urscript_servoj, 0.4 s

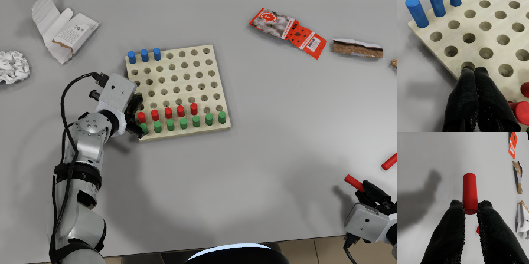R joints -4 -96 89 -3 13 -28 -43, 188 -291 47, 82 22 -53, 57 -40 72, 12. L joints -45 25 -41 56 -31 15 -27, 424 107 24, 64 -48 -60, -61 -79 -1, 0. Camera 7 31 963, 34 -4 -94, -11 -99 0
servoj([-0.0685, -1.6739, 1.5559, -0.0478, 0.2324, -0.4872, -0.7513]) # right
rq_move(216) # right
servoj([-0.7917, 0.4277, -0.7130, 0.9710, -0.5380, 0.2676, -0.4637]) # left
rq_move(255) # left

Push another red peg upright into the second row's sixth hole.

servoj([-0.2260, -1.7928, 1.4723, -0.3543, -0.0555, -0.0192, -0.5391]) # right
rq_move(255) # right
servoj([-0.7821, 0.4260, -0.7209, 0.9713, -0.5353, 0.2822, -0.4620]) # left
